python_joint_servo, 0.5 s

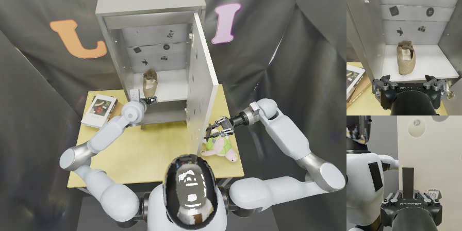R joints 1 10 -29 109 78 -12 -81, 286 -135 518, -25 95 -18, 97 25 0, 30. L joints -3 -40 19 -116 -138 38 -85, 585 152 441, 76 -11 -64, -9 -99 7, 101. Camera -96 38 1315, 53 -3 -85, -8 -100 -2
right.servo_j([0.013, 0.167, -0.498, 1.903, 1.366, -0.203, -1.415])
right.gripper.move(0.030)
left.servo_j([-0.056, -0.698, 0.339, -2.030, -2.404, 0.658, -1.488])
left.gripper.move(0.101)

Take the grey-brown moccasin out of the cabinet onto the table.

right.servo_j([0.011, 0.162, -0.497, 1.897, 1.369, -0.200, -1.404])
right.gripper.move(0.000)
left.servo_j([-0.196, -0.804, 0.550, -1.817, -2.332, 0.668, -1.428])
